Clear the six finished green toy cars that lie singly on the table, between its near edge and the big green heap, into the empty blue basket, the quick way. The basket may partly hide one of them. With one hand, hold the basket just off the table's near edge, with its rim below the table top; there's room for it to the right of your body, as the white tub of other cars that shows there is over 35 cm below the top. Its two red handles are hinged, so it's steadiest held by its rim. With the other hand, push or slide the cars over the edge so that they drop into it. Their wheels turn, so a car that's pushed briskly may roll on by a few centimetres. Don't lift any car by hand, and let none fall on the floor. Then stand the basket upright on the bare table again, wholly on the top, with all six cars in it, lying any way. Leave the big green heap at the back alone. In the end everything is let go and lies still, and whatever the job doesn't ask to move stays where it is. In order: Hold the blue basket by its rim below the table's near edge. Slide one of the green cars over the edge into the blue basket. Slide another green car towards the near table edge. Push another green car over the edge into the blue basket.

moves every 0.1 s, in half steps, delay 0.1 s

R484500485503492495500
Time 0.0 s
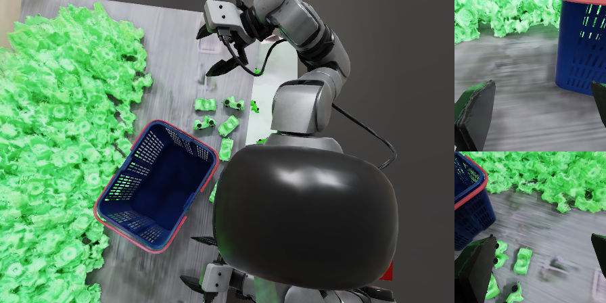C581 R484633323422558476474504596080e548629317 L475662218408532523524500597080e560626203

R468502470506484490500
R439502442512470483490
R422506422515460476490
R423510415516458472489
R436520420514464470494
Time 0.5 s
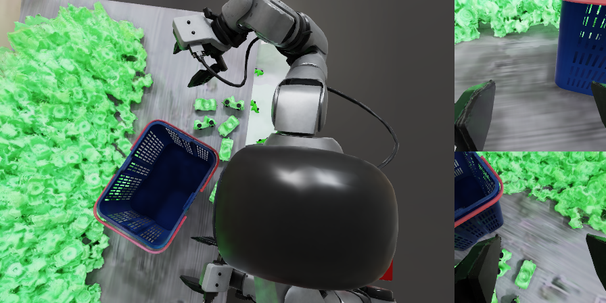C581 R472632313432566468456498590070e535624325 L475662218408532523524500597080e560626203

R446524426510468471492
R449522423508468473495
R452524425509470477494
R454526426512470479500
R455530420512470481494
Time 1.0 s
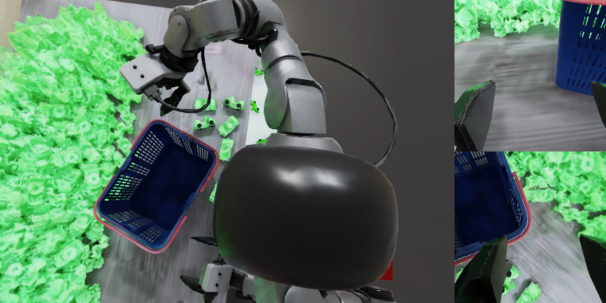C581 R458634296452578460434498575059e511613329 L475662218408532523524500597080e560626203

R451530413510468483500
R448532407513468485494
R444530408516468488500e410462441
R454524424513474493500e433462448
R463518447509482496500
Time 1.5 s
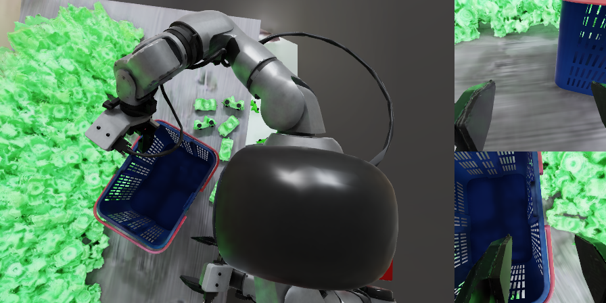C581 R448640275472586457417501556051e491608320 L475662218408532523524500597080e560626203

R481508470503490497500
R484494483500494502500
R487484497499498506500
R488480494500498508500
R487476495500498508500
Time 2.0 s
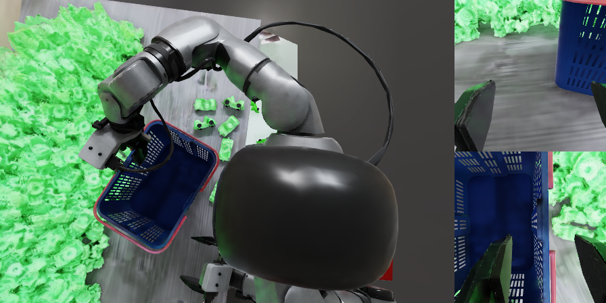C581 R446644271479588458414504551051e486605315 L475662218408532523524500597080e560626203

R487478495500500508500
R491484496499500506500
R495490497
R497492497
R500496498
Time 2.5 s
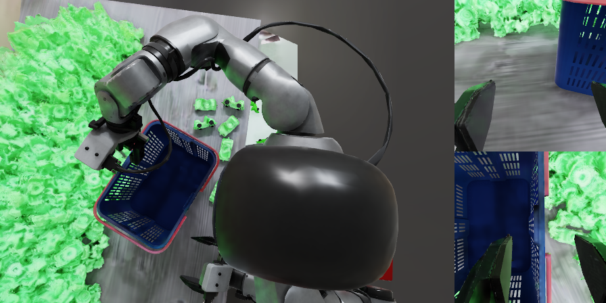C581 R445642271477588458414501551051e486605315 L475662218408532523524500597080e560626203

hold
hold
hold
hold
R497516495500500500494
R493532489500500500494
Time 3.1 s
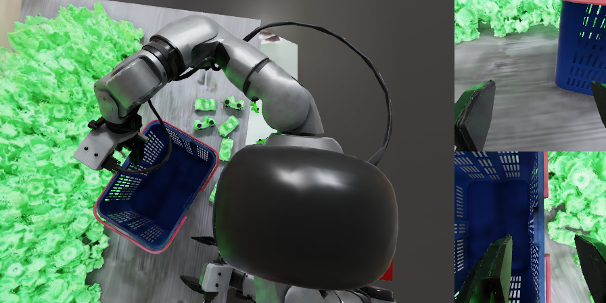C581 R444642270476587458414501551050e486605315 L475662218408532523524500597080e560626203

R490554484500498500489
R487566487500500500492
R487556489500500500493
R488540493
R493522497502500501462
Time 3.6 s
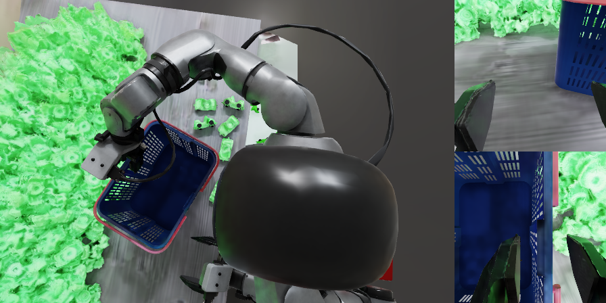C581 R443652267477587457414502550037e485611313 L475662218408532523524500597080e560626203

R498514500502500500463
R500506502502500500478
R501506504502500500491
R501506504502500500491
R501506504502500500491
R502496501
R504484501
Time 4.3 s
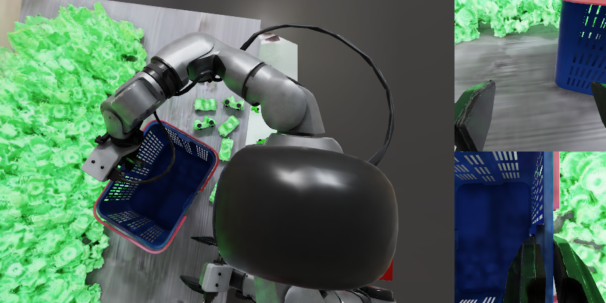C581 R442653266477587456413502550009e485611312 L475662218408532523524500597080e560626203

R508462500
R510440500
R508436500500502500493
R512440491496500499493
R512464489496498499493e499470502
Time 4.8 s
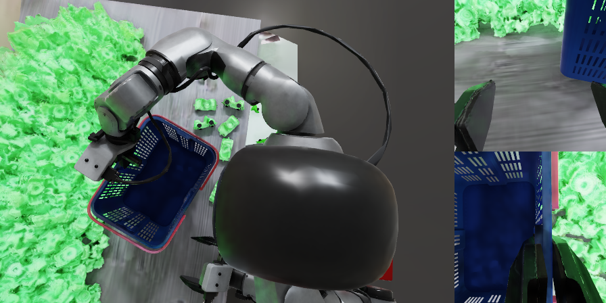C581 R443645267475588460414499551008e484607312 L475662218408532523524500597080e560626203

R507480494e501478506
R505492495
R505496495
R501492496
R501492496
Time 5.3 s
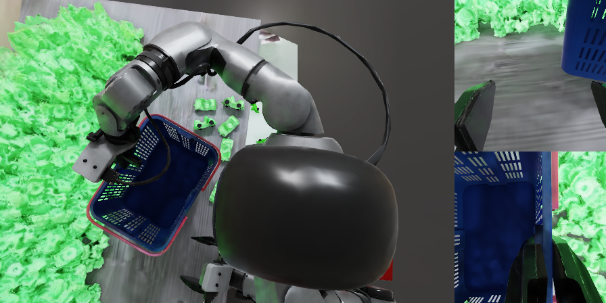C581 R444643266475588459414499551008e483604312 L475662218408532523524500597080e560626203

R501492496
R501494498
R500496498
hold
hold
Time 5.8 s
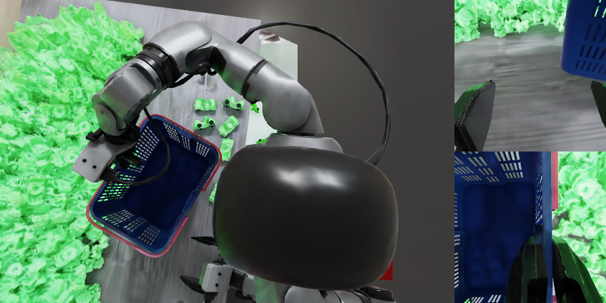C581 R444642266476588458414500550008e484604313 L475662218408532523524500597080e560626203

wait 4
R509498521500506500493
R516498542500510500493
R536498584500520498493
R549498612501526498493
R561494623500532500493
R568490616499532502493e624460568
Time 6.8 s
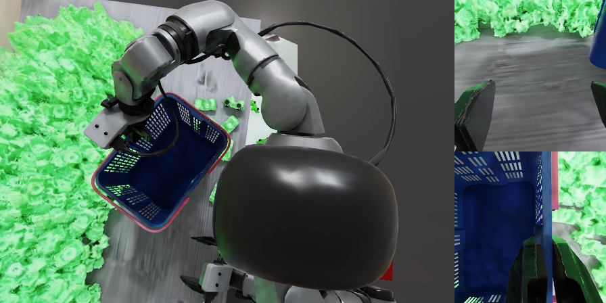C581 R449641283470588463422500563008e495603322 L475662218408532523524500597080e560626203

R565490596499528502493e624448547
R557490577497524503493
R543494545492518502493
R533492537495516503493
R520488522495510505493
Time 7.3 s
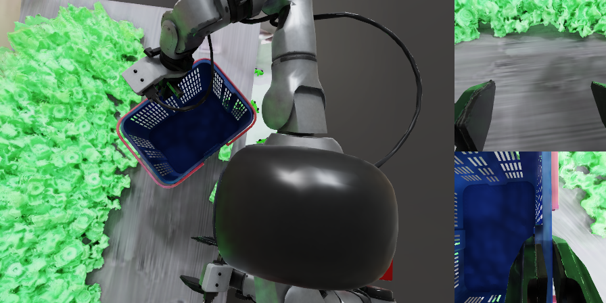C581 R463641304464589472438500579008e519591330 L475662218408532523524500597080e560626203

R517492521497508505493
R520496522495512503493
R533506536494518499493
R552512556493526496493
R564514573495532495493
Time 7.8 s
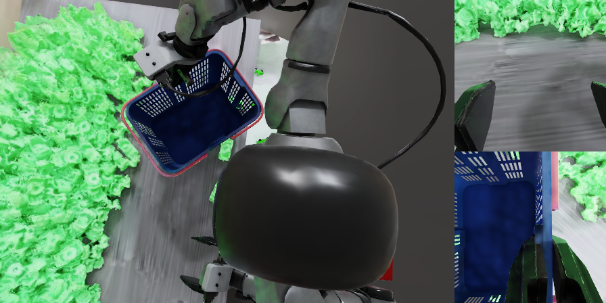C581 R468638310458587474444497583008e528576323 L475662218408532523524500597080e560626203

R581522594494540485493
R577540577496532474493
R572560555496526466493e526546515
R554552529498516472493e508520506
R528528516501508485493
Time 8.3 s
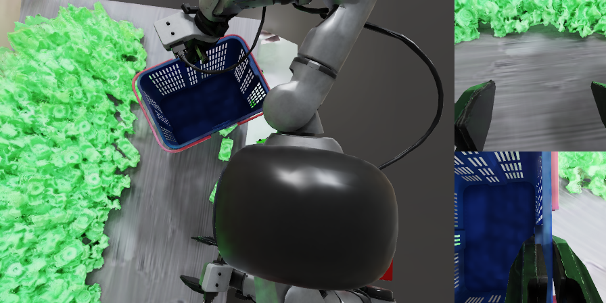C581 R475637321453586479457499590008e538582324 L475662218408532523524500597080e560626203

R529528512500506484493
R518518508500504490493
R510510506499504494493
R505506505
R505504503
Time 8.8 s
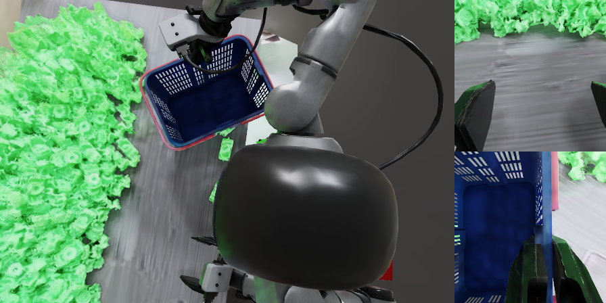C581 R478640322458588480460502591008e539583324 L475662218408532523524500597080e560626203

R502502501
hold
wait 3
R480500486500488502493
R459500475500478502493
R419496451501456506493
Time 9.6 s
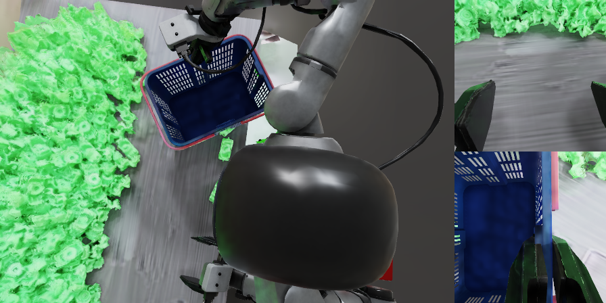C581 R477641321460589478457503590008e536583325 L475662218408532523524500597080e560626203

R389490437500442508493
R397488446500448510493
R420486465502464510493
R457484490502484510493
R476484493502492508493
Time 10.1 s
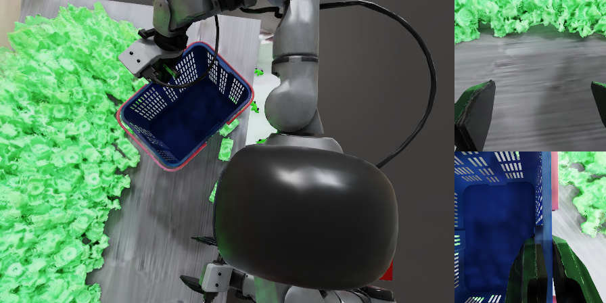C581 R460642311469588465430503571008e518586329 L475662218408532523524500597080e560626203

R489484498499498506493
R491486498
R491488498
R491488496501498506493
R493490496
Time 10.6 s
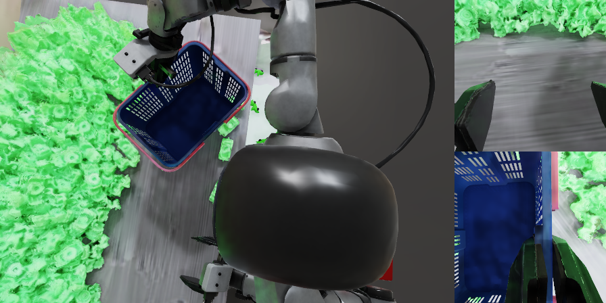C581 R458641310468588465428502570008e516587329 L475662218408532523524500597080e560626203

R495494497
hold
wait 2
Re501520506
Re501548514
R493488497e498572517
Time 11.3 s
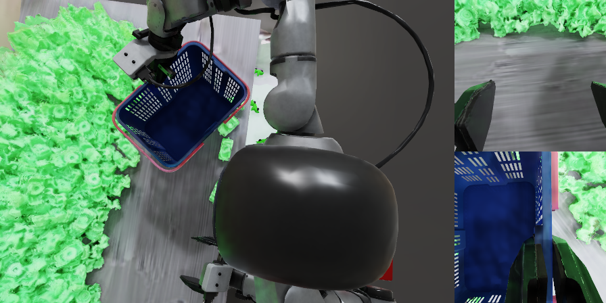C581 R460643311470589465429503570008e516588329 L475662218408532523524500597080e560626203

R472460492500496516493e495582513
R468454503503502520493e489582507
R485474514505506511493e485582499
R504500516502510500493
R510510518499512496493
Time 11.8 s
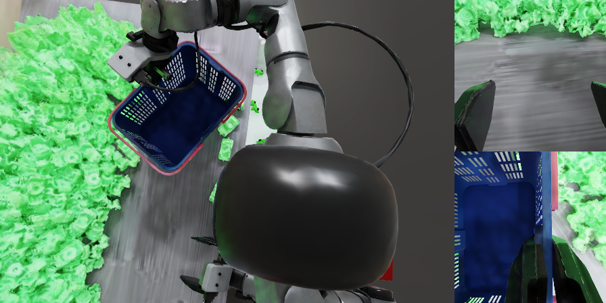C581 R456639308467587464425498566008e514602331 L475662218408532523524500597080e560626203

R509508512495510497493
R506508501493506497493
hold
hold
hold
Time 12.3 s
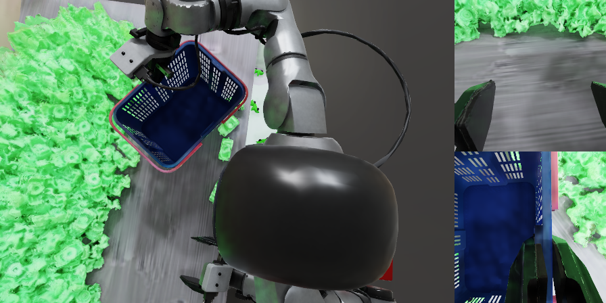C581 R457639310466587465428500569008e514606331 L475662218408532523524500597080e560626203

hold
hold
hold
hold
R512502507500504500493 L500500500500500500487
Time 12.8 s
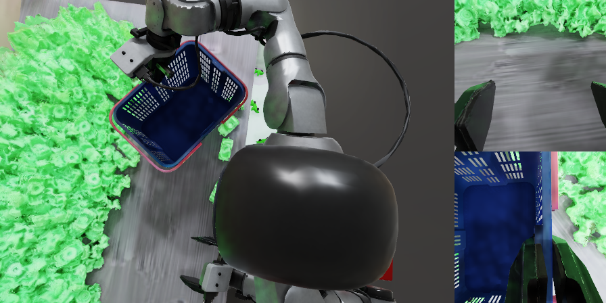C581 R457640310466587465428500570008e515607331 L475662218408532523524500597080e560626203

R522502517500510500493 L500500500500500500487
R538498532500520500493 L500500500500500500492
R547488543500526502493
R559486552501532504493
R561482558502536508493
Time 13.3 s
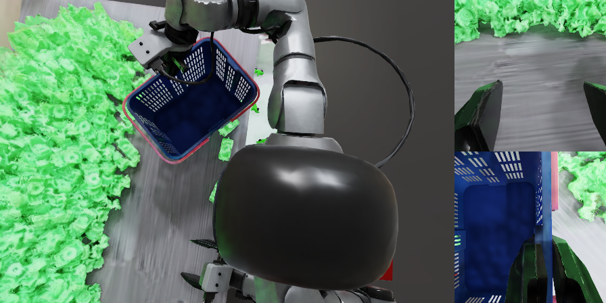C581 R466642317465589470439503579008e523608331 L475662218408532523524500597068e560626203

R572480563500540510493
R583480573502546510493
R601480573504546507493
R614482568506546507493
R627486551506540507493
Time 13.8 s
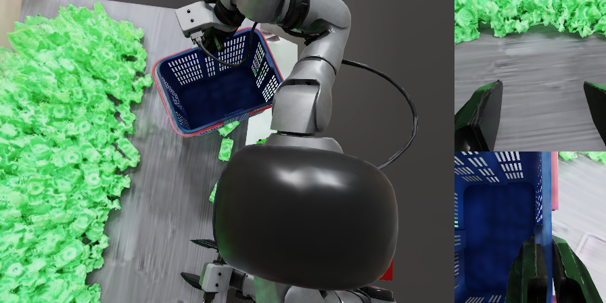C581 R487642330456588481468504595008e544611327 L475662218408532523524500597068e560626203

R632488539507534504493e616488416
R638490521507526503493e608476401
R637490507505520503493
R638492501503518503493
R642496500502518500493
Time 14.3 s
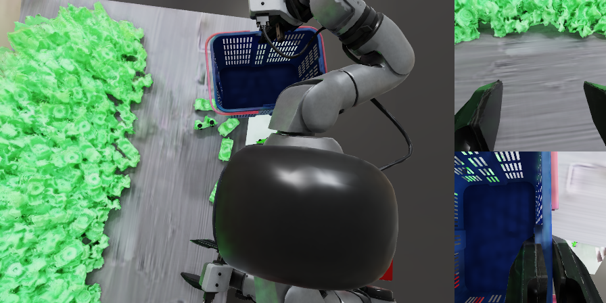C581 R517641337450587496494501600008e567610307 L475662218408532523524500597068e559627202

R648504503503520497493e536470406 L494502512500510498500
R648510503501520498493e523468423 L491504523498522499500
R629546497500514498493 L482506545497544495500
R605582492498510500493 L475508559494558493500
R575620487499506496493 L472512572493566489500
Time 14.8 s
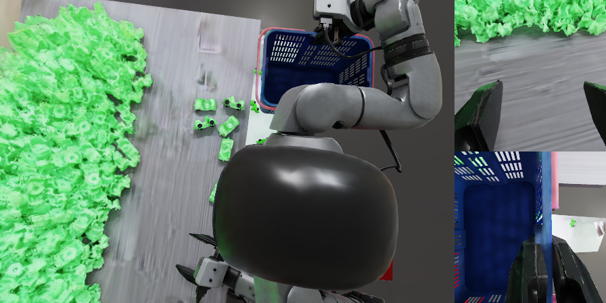C581 R546645338448586505508500600008e574610290 L472662224414533539541502591068e555630198

R556638483498504492493e490536492 L476514573493568487500
R539642483498500492493e489532505 L484518582495568487500e390544443
R537640481496498493493 L492520590495570487500e380538460
R527630482 L504526606495570487500
R524620480499500494493 L512528614495570489500
